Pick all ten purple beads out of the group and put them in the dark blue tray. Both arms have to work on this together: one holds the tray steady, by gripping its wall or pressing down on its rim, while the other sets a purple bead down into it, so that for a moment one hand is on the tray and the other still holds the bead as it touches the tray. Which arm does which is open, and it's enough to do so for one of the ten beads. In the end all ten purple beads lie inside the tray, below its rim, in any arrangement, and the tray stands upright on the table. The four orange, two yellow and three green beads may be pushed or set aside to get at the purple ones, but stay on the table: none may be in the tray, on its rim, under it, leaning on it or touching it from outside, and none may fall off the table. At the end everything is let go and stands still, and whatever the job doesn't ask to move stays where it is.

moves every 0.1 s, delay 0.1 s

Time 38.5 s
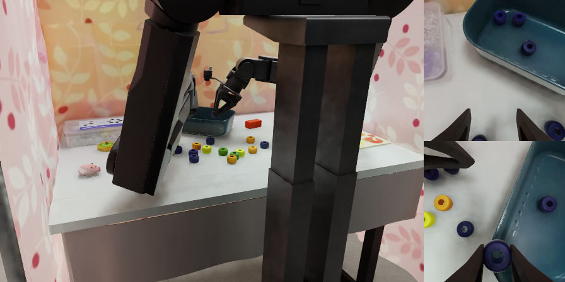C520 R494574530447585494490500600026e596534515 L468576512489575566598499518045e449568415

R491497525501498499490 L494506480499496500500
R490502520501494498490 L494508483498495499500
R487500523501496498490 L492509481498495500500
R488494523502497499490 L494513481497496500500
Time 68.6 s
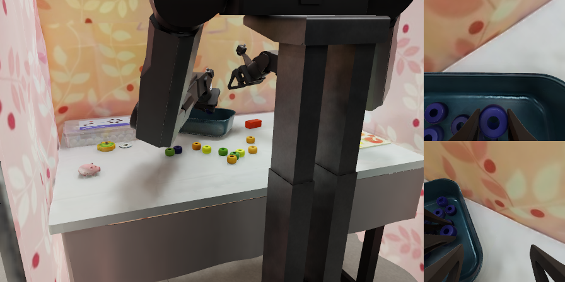C520 R514560566441561553567500574067e611539505 L493581558523570567595499469026e454555453

L505530504
L508530504
L508522504
L506516503
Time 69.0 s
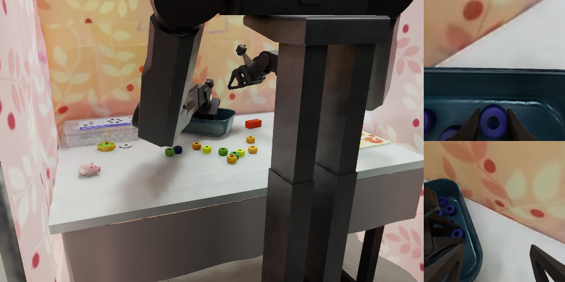C520 R514560566441561553567500574067e611539505 L494592559523571566595498470026e455555454

L503506503499501501514
L504504500499501501514e499496505
L501494496500498501512
L496482493500496501500
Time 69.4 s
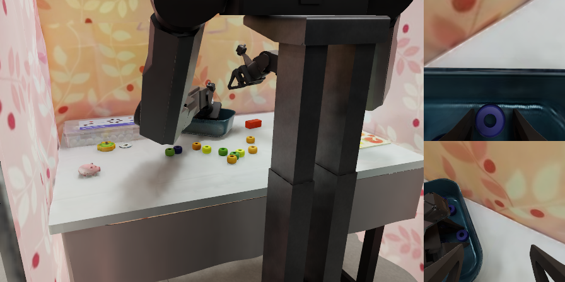C520 R514559566441561553567500574067e611539505 L494593560522573565595499470038e455554455

R495500491499497500500 L485473489502493500500
R490500482498494499500 L481470488504491499500
R488500479498493499500 L483477486504492499500
R484500474498491499500 L479481486503492500506
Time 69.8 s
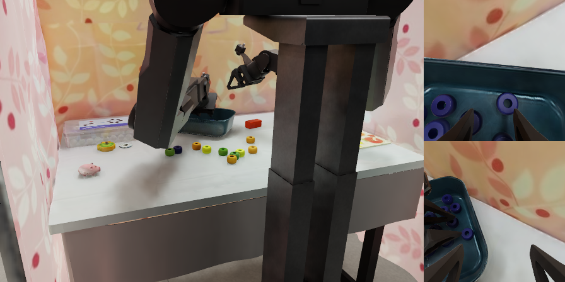C520 R512559562439561550563500578067e611539505 L487583556514571569598499481039e453556450

R481502467498488497500 L474480486503490500506
R479501465498487498500 L471480486503489500500
R477499465498488498495 L471483484503490499505
R477499466498488498495 L472484484503490499505
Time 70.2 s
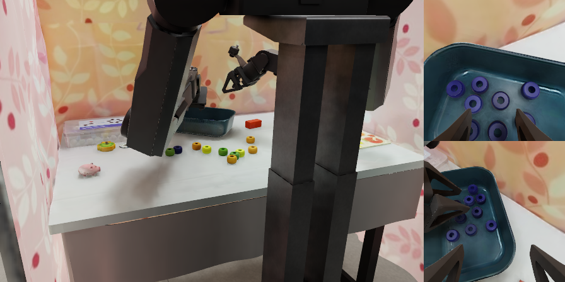C520 R507561550436566539551499586066e610540505 L476576551504569572600499494046e449558444

R473497463498486499500 L469485484502489500500
R472496463498487499500 L469485485503489500505
R471495464499487499500 L468486485503489501505
R471493465500486499500 L468489483502489500500
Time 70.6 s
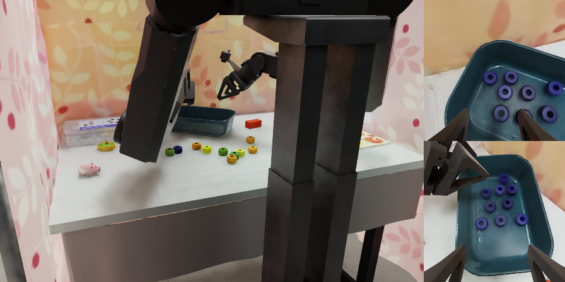C520 R500563536434571525536500593062e607541506 L464571546493568573600500510051e446560439

R471492467500486499493 L468489484502489500505
R472492467500487499493e476506505 L467489484503489501505
R472493467500487499500e475507504 L467489484503490501500
R471495466500487499500 L466491483502489501505
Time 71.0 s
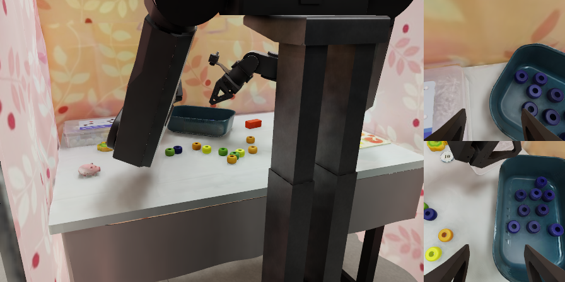C520 R492563523433573513519500598055e601542507 L451568540482566573597499524055e444560434

R474498466500487498500 L465491483502489501505
R473496468500487499500 L467492484502489500500
R473497469501487499494 L466492483502489501505
R473501469501487498494 L466493483501489501505
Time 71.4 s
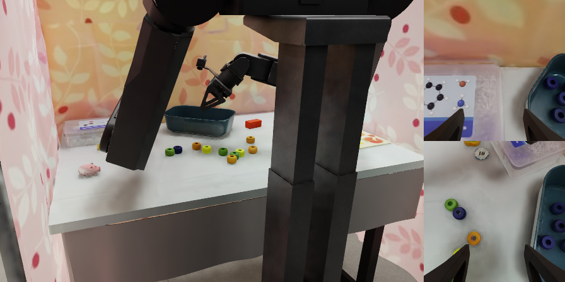C520 R484565509435576501501500600053e593544508 L438564535471564571593499538061e441560430

R474503469500487497500 L466493482501489501500
R475509475501489497500 L466493483502489501505
R476515478501489497500 L466493483502489501505
R478518479501490497500 L468494483501490501500
